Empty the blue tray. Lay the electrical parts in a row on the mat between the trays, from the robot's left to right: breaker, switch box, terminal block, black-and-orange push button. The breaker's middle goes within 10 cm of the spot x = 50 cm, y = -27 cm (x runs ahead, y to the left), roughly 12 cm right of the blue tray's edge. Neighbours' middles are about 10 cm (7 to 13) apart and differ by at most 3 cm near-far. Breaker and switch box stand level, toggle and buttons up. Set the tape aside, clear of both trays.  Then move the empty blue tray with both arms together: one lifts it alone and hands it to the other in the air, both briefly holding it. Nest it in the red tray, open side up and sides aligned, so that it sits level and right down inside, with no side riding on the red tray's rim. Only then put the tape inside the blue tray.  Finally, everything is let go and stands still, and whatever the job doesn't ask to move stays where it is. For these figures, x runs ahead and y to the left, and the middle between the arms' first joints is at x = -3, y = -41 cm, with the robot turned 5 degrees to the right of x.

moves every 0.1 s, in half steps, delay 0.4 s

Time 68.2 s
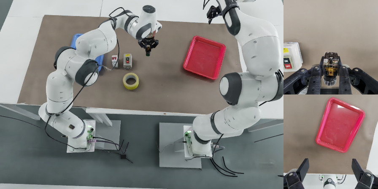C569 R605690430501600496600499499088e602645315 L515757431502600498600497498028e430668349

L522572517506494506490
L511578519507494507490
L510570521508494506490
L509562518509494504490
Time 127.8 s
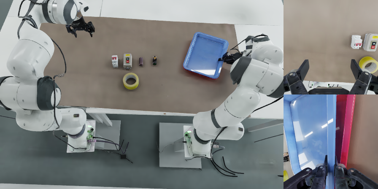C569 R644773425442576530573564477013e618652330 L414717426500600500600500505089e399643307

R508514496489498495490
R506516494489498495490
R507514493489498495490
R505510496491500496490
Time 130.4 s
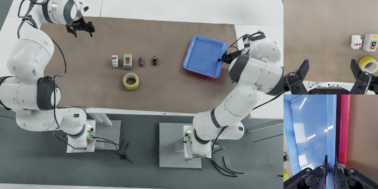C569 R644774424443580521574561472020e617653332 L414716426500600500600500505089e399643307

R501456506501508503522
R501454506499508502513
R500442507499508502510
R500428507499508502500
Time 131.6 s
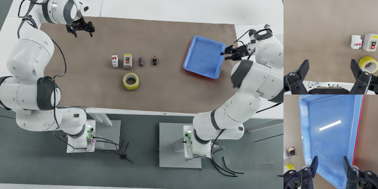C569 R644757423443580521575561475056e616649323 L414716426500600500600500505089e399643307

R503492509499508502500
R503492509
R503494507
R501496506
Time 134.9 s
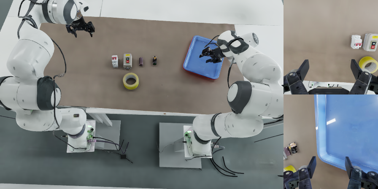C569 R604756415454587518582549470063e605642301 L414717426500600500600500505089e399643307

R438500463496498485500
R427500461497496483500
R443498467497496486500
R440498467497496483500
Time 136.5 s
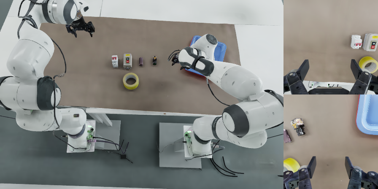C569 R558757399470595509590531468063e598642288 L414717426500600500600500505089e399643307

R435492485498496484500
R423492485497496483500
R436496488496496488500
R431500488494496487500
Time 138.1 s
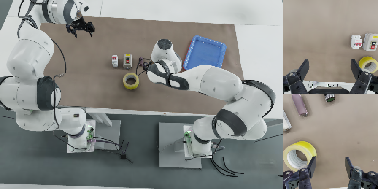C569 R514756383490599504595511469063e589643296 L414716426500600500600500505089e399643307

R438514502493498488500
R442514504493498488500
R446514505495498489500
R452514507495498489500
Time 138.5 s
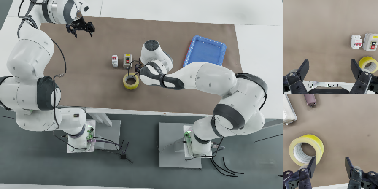C569 R504757380493600502595507470063e587644302 L414716426500600500600500505089e399643307

R467510509496498492500
R479514513497498493500
R487516515499498494500
R493520514499498494500
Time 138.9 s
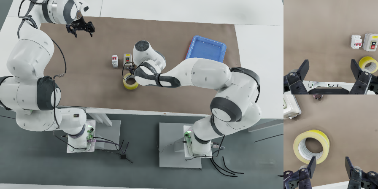C569 R496758378497600500595503470063e585645308 L414716426500600500600500505089e399643307

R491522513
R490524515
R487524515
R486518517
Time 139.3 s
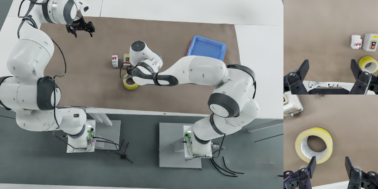C569 R494760378498600499595502470063e583646312 L414716426500600500600500505089e399643307

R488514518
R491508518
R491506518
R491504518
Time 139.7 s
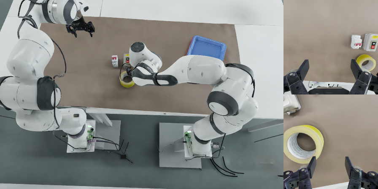C569 R494763377499600498595501470063e583647314 L414716426500600500600500505089e399643307

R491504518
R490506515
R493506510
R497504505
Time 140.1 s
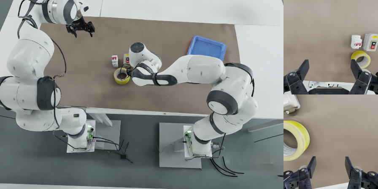C569 R494763377499600498596501470063e583647315 L414716426500600500600500505089e399643307

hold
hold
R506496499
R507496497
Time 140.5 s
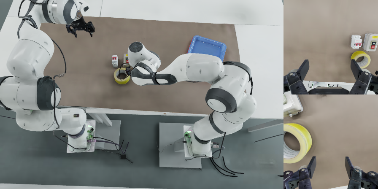C569 R492764380499600499596501471063e582648317 L414716426500600500600500505089e399643307

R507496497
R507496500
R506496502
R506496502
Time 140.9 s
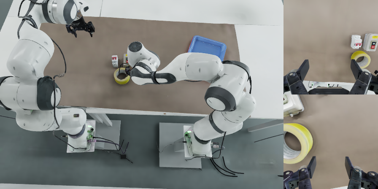C569 R492764379499600498596500471063e582648318 L414716426500600500600500505089e399643307

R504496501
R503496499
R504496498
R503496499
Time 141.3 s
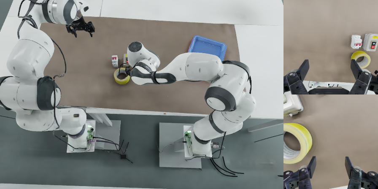C569 R492764380499600498596500471063e582648318 L414716426500600500600500505089e399643307

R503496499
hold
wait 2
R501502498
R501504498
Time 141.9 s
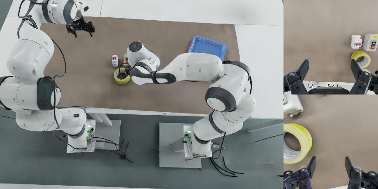C569 R493763380500600499596500471063e582648317 L414716426500600500600500505089e399643307

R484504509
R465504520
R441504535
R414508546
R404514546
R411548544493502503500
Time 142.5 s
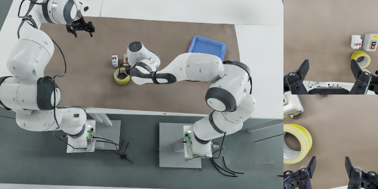C569 R493763380500600500596500471063e581649318 L414716426500600500600500505089e399643307

R423580540493502503500
R444580530493502500500
R456584519
R465580513
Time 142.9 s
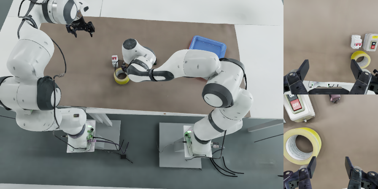C569 R484761386500600502596501471063e579652324 L414717426500600500600500505089e399643307

R472572510
R476568508
R478550507
R479536505
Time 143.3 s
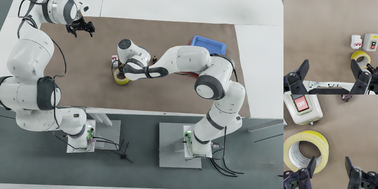C569 R480771388501600499596499471063e574657333 L414716426500600500600500505089e399643307

R479526505
R481522507
R481520507
R482520505
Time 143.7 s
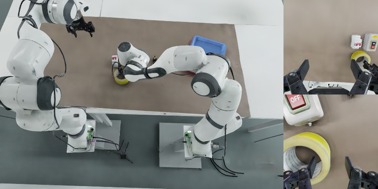C569 R479777388501600499596499471063e573660336 L414716426500600500600500505089e399643307

R485516504499500502460
R491510503499500502460
R495504504500500500460
R501498503500500500460
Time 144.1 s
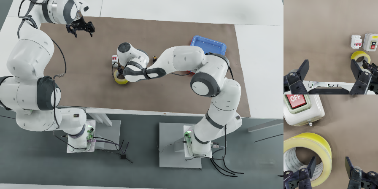C569 R478778389500600499596499471063e572661336 L414716426500600500600500505089e399643307

R502494501500500500468
R504494498500500500478
R502494497500500500481
R502494497500500500481
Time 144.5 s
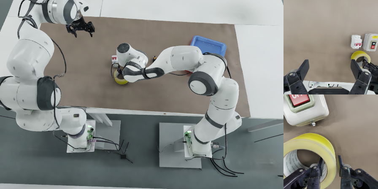C569 R476780389500600499596500471021e571662338 L414717426500600500600500505089e399643307

R502494497500500500481
R502494497
R502494497
R502494497
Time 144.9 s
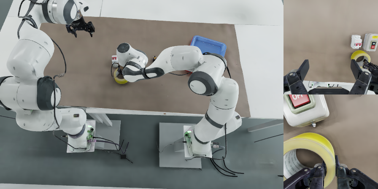C569 R476780390500600499596500471019e571662337 L414717426500600500600500505089e399643307

R502494497
R502472497
R502448497
R504412498
R505386496
R506388494
R508402496
R509442494
R506474494494496501490
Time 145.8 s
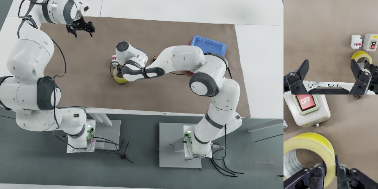C569 R476770390500600501595500470019e572659334 L414717426500600500600500505089e399643307

R506496494493496503490
R503504495493496503490
R503504495493496503490
R503504495493496503490
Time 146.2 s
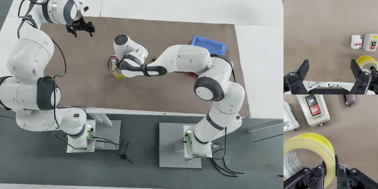C569 R476759390501600502595500469019e574656330 L414717426500600500600500505089e399643307

R503504495493496503490
R503504495
R501504496
R499504497
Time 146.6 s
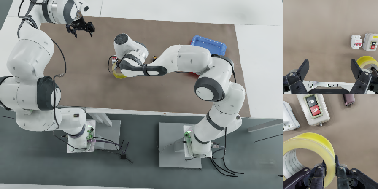C569 R476759390500600501595500470019e574656330 L414717426500600500600500505089e399643307

R498502496
hold
hold
hold
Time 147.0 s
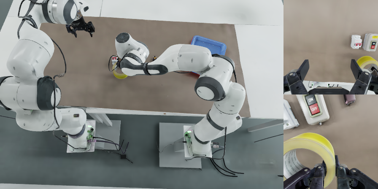C569 R477760389499600499596500471019e575656330 L414717426500600500600500505089e399643307

hold
R522500507
R543502515
R572502522
R593498526
R603492526
R608488522507502500490
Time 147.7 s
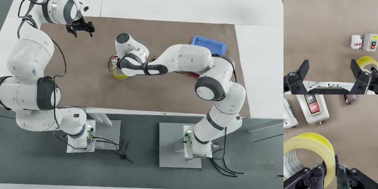C569 R478760389500600498596500471019e576655330 L414717426500600500600500505089e399643307

R609486520508502498490
R609486520508500498490
R586488515508500498490
R586488515507500500490
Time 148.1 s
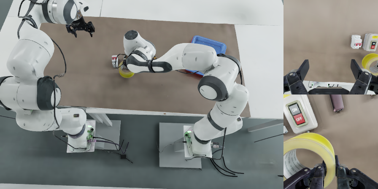C569 R490762394499600496596500471019e580653328 L414717426500600500600500505089e399643307

R588490516507500500490
R598490520
R584488518507500500490
R586488519507502500490
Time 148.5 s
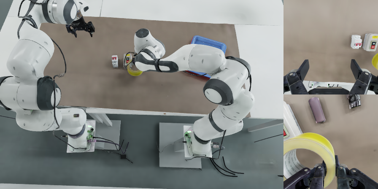C569 R504762397500600497596499471019e584650323 L414717426500600500600500505089e399643307

R586488519507502500490
R595488520
R580486517
R583486517
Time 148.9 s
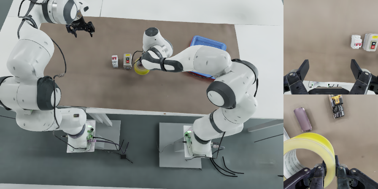C569 R517762401500600497596499471019e587647318 L414717426500600500600500505089e399643307

R585486516
R593486519
R580486517
R583486517
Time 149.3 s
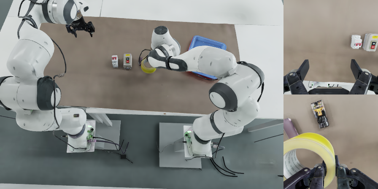C569 R529763404500600497596499471019e590646315 L414717426500600500600500505089e399643307

R584486518
R593488519
R577486515
R580486517
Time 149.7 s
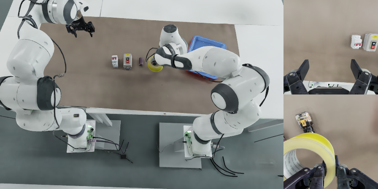C569 R541763407500600497596499471019e592645313 L414717426500600500600500505089e399643307

R581486516
R590486520
R577486515
R578488516
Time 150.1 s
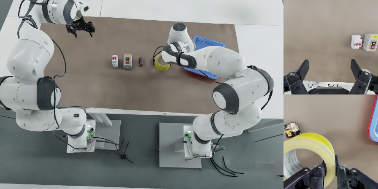C569 R551763410500600497596499471019e593645312 L414717426500600500600500505089e399643307

R581488516
R589488519
R575486514
R578486516
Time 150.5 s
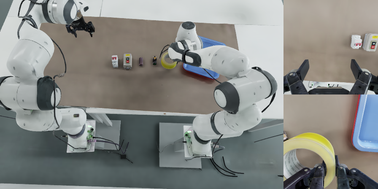C569 R565764413500600497596499471019e595644312 L414717426500600500600500505089e399643307

R580486517
R588488520
R573488517
R576488520
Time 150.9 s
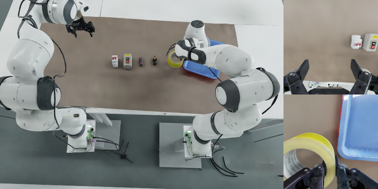C569 R575764416500600497596499470019e597644312 L414717426500600500600500505089e399643307

R579490522
R588490527
R574492526
R576492530
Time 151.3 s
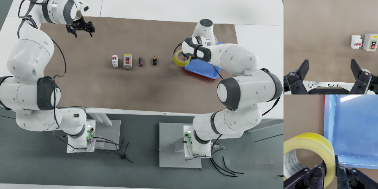C569 R588764419499600498595500470019e599644312 L414717426500600500600500505089e399643307

R580494535
R589496540
R575498538
R579500541
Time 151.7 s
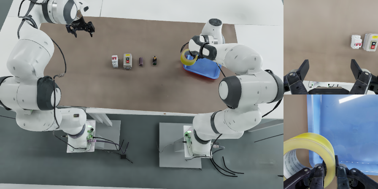C569 R600763420499600499595500470019e601644313 L414717426500600500600500505089e399643307

R582500543
R591500544
R578498538
R579512536
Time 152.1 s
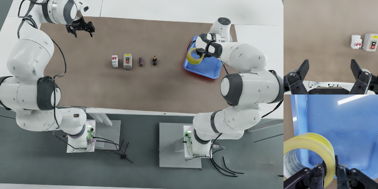C569 R610763422499600499595501470019e603645315 L414717426500600500600500505089e399643307

R575524536
R571530533
R563528532
R544530527
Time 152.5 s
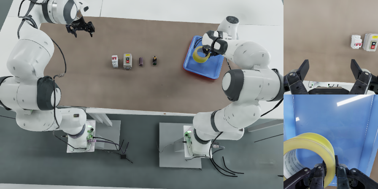C569 R622764426498600500595502470019e606646319 L414717426500600500600500505089e399643307

R529530524
R520528521
R517526518
R518520517
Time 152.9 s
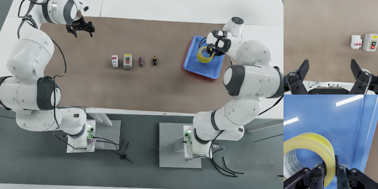C569 R630769428498600499595502470019e608648323 L414717426500600500600500505089e399643307

R516518516
R517516514501496496490
R517516514501496496490
R515516513501498496490
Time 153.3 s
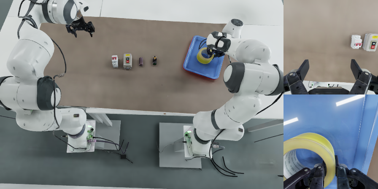C569 R630773429497600499595502470019e609649326 L414717426500600500600500505089e399643307

R515512513502498494490
R515506513502498494490
R515502513502498494490
R517500511502498494490
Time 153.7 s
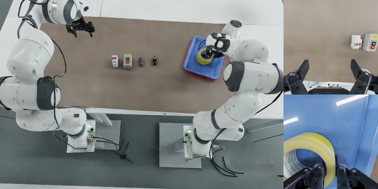C569 R630776429497600499595502470019e610650328 L414717426500600500600500505089e399643307

R517500511502498494524
R515500510502498494524
R513500509499498494524
R510500507498498496515
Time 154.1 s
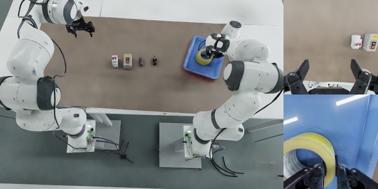C569 R630777430497600499595502470019e610650328 L414717426500600500600500505089e399643307

R504504505
R499506502
R497506498
R498502496
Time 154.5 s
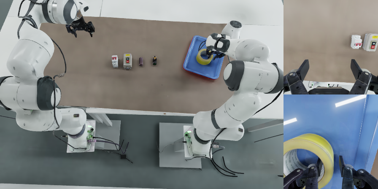C569 R632776431499600500596501471042e610651329 L414716426500600500600500505089e399643307

R498500496
R499496497
R499496497
hold
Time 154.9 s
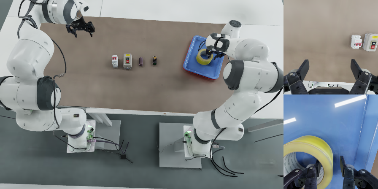C569 R632777431500600499596500472042e610651330 L414716426500600500600500505089e399643307

hold
hold
hold
hold
